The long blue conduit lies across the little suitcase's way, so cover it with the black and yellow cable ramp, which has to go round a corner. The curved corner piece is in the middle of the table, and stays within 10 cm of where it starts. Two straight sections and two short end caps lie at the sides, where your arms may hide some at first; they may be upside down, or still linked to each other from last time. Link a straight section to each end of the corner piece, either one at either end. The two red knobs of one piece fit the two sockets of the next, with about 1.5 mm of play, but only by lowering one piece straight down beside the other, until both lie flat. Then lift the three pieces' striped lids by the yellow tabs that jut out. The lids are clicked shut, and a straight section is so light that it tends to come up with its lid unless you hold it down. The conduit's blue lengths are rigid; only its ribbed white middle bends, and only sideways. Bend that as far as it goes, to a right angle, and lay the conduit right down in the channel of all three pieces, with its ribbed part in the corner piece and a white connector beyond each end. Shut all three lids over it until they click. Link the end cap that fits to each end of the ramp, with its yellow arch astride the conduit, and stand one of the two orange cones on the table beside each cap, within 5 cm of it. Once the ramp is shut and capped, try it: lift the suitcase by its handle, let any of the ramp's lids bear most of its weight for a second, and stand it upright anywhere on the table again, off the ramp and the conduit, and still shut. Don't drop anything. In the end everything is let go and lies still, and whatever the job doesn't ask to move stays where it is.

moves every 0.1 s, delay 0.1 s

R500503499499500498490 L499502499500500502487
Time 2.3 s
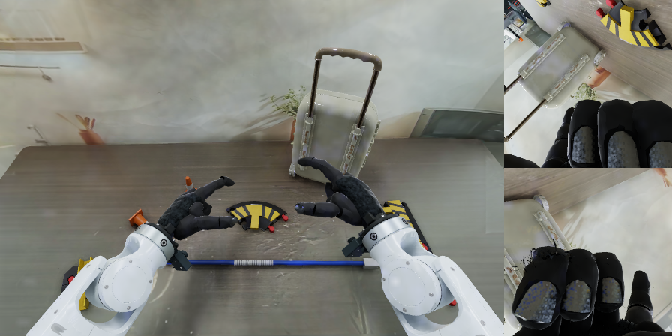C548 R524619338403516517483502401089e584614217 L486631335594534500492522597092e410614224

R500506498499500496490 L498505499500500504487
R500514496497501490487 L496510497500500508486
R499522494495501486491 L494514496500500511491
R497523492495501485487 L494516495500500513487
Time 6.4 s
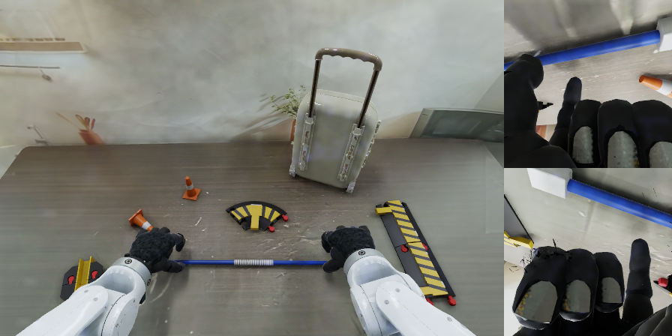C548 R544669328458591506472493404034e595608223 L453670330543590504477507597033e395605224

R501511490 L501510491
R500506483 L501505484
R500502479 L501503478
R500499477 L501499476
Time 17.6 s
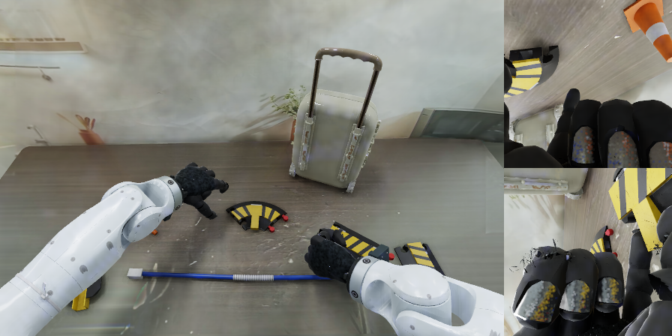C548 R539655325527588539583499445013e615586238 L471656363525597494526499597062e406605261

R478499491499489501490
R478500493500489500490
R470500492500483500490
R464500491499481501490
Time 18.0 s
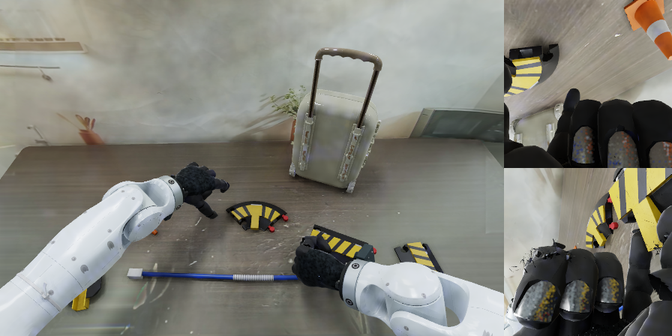C548 R528655321518589543593499464013e614587241 L472655363525597494526499596062e406605261

R467500494500482500490
R466501496500481500490
R465502497500481500490
R466502500500481500490
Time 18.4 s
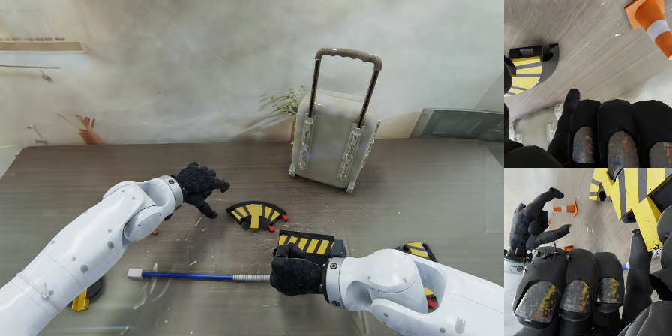C548 R514655319505589546600499491013e609591248 L472655363525597494526499596062e406605261

R466502502499481500490
R467503505500482499490
R467503507500482499490
R467504508500481500490
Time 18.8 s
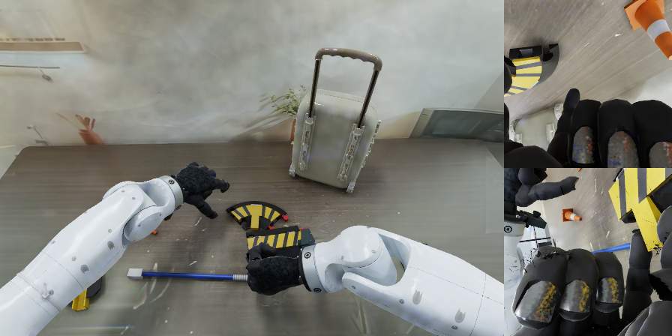C548 R499655319492589545598499519013e600595259 L472655363525597494526499596062e406605261

R467504511500481500490
R468505513500482499490
R468505516500482499490
R482504512500489499490
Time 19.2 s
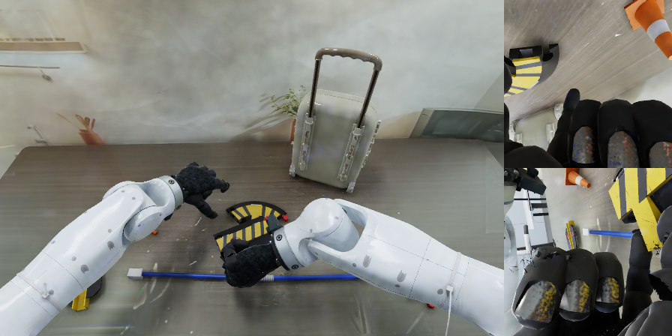C548 R485657324480589541589499546013e588596272 L472655363525597494526499596062e406605261

R486505514501492499490
R483507514500490499490
R479504515500490500490
R490505512501494499490
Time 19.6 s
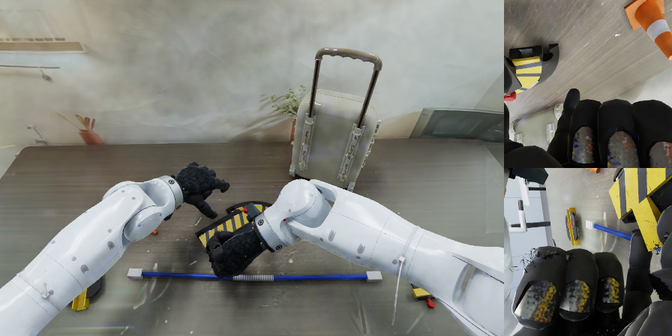C548 R478658329474589538582499557013e577595280 L472655363525597494526499596062e406605261

R495508509500496499490
R494509507500496500490
R494508507500496500490
R496507505500497499490
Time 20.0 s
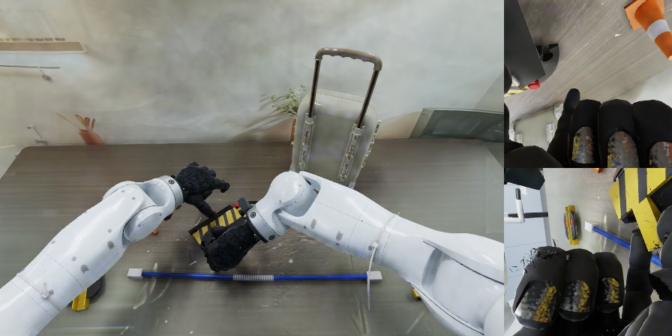C548 R475661332472589536578499562013e569595284 L472655363525597494526499596062e406605261

R496506505500498499490
R496504503500498500490
R498505502
R500507501
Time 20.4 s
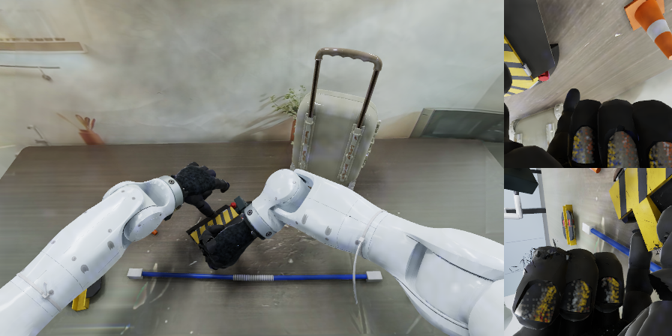C548 R474662334472589536577499563013e565594285 L472655363525597494526499596062e406605261

R500507499
R499504498
R499503498
R498502498
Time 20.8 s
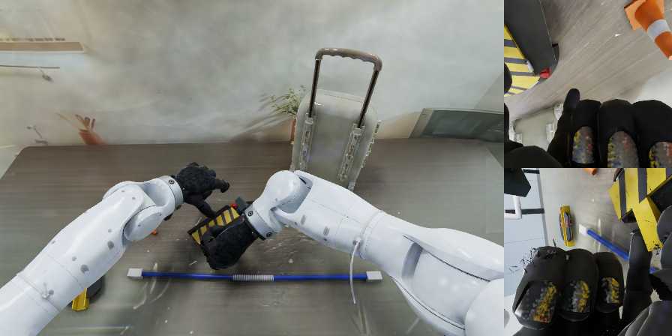C548 R474664334472589536577498563013e564594285 L472655363525597494526499596062e406605261

R499501498
R499501497
R499501498
hold
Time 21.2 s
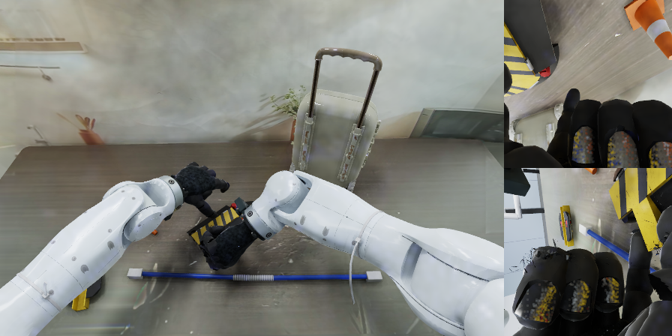C548 R474664334472589536577498563013e564594285 L472655363525597494526499596062e406605261

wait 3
R497503500501499500490
R494506500
R496507500
R500507501
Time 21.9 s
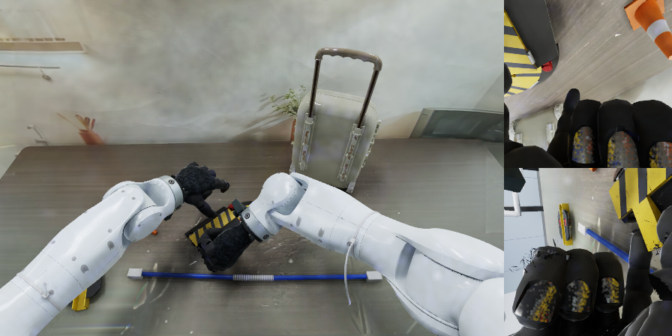C548 R472666334471589537576498565013e562595286 L472655363525597494526499596062e406605261

R501506501
R500505500
R501504500
R503503501
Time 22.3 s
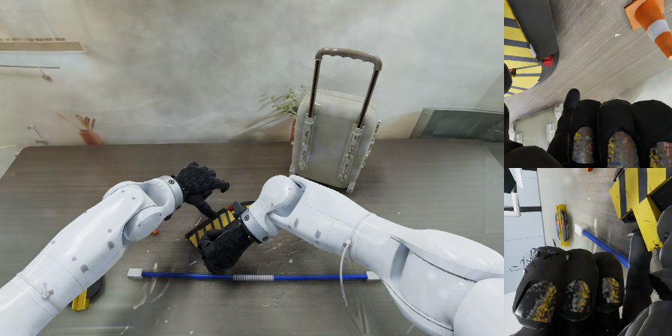C548 R472668334471589537576498564013e560595286 L472655363525597494526499596062e406605261

R503504501
R502504502
R501505501
R500507500
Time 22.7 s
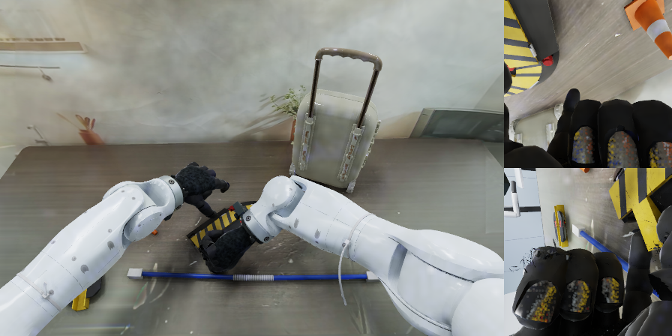C548 R473669335472589537576498564013e559595285 L472655363525597494526499596062e406605261

R501506499
R501506499
R500507500
R500505500
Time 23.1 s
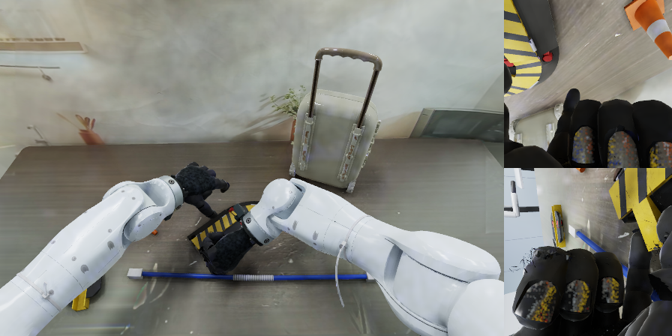C548 R473671334471588537576498564013e558595285 L472655363525597494526499596062e406605261

R501503500e501497502
R501503499
R502503499
R502502499
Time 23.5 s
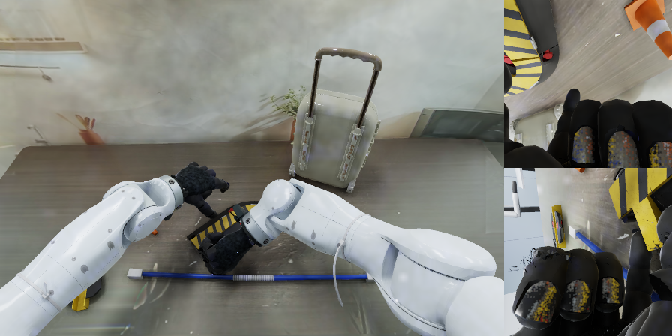C548 R473671335471588537577498564013e557595286 L472655363525597494526499596062e406605261

R502502499
R502502499
R502503499
R502502499
R502502499500500499523
R501502499500500499523
R501502499500500499515
R501502498
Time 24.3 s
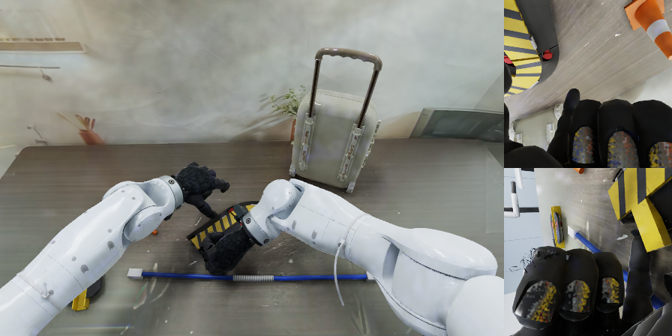C548 R473671335472588537577498564030e558595286 L472655363525597494526499596062e406605261

R501503498
R501503497
R500503497
R500502497
R500501497
R501492497
R501482497
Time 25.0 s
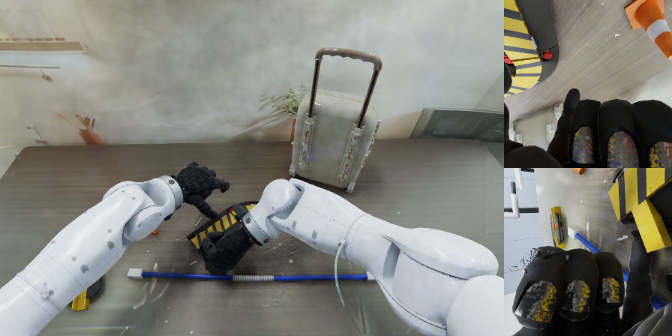C548 R474670334473589536576497564031e562594286 L472655363525597494526499596062e406605261

R505471500500503501500
R508464501500506502500
R519474497498511503500
R526485494497515504500
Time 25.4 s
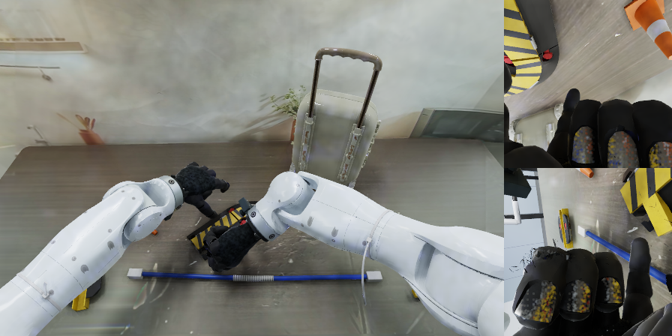C548 R478660334475589538582499557031e573594283 L472655363525597494526499596062e406605261

R533495491496517503500
R531495491496518503500
R517495494498510503500
R518495494498510503500
